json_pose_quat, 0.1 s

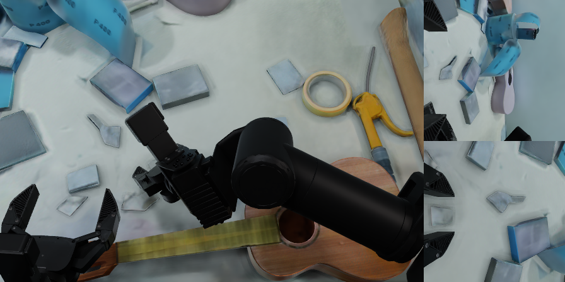R 442 119 28, 48 35 -80, 59 -81 0, 52. L 370 233 140, 95 -12 -29, -13 -99 0, 108. Camera 133 39 781, 42 -3 -91, -6 -100 0
{"right": {"position": [0.442, 0.119, 0.028], "rotation": [0.097, -0.902, -0.296, -0.299], "gripper": 0.052}, "left": {"position": [0.370, 0.233, 0.140], "rotation": [0.040, 0.802, -0.050, 0.594], "gripper": 0.108}}

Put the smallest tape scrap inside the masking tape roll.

{"right": {"position": [0.443, 0.123, 0.025], "rotation": [0.099, -0.902, -0.297, -0.298]}}
